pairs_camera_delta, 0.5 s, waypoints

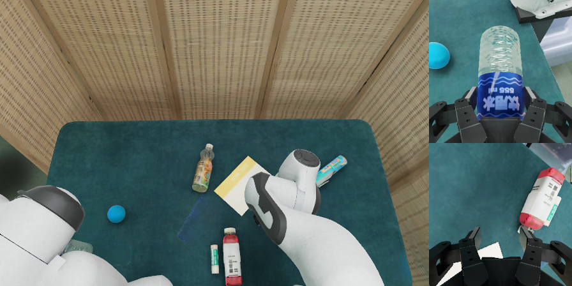R 172 249 1003, -19 65 74, -83 29 -47, 54. L -516 343 996, 55 50 68, -24 87 -44, 61. Camera 1158, -1 -46 -89

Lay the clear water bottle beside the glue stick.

R: position x=+1 y=+0 z=+0 rotation rx=+0.2 ry=+0.3 rz=+0.0 grip=+1 | L: position x=+4 y=-3 z=-3 rotation rx=-0.2 ry=+0.1 rz=+0.3 grip=-40
